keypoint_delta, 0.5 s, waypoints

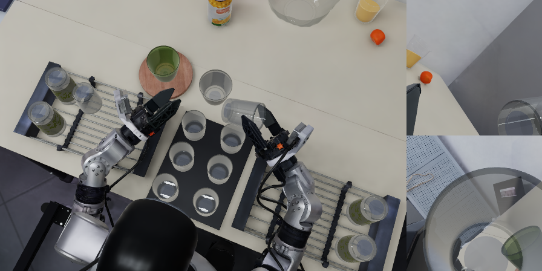R 103 803 295, -55 -28 79, 56 58 59, 60. L -66 815 339, 76 -29 58, 23 -72 -66, 72. Camera 1020, 0 95 30, 100 0 0

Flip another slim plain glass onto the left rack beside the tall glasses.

R459485492552465505494421464 L542498498463439421537428447
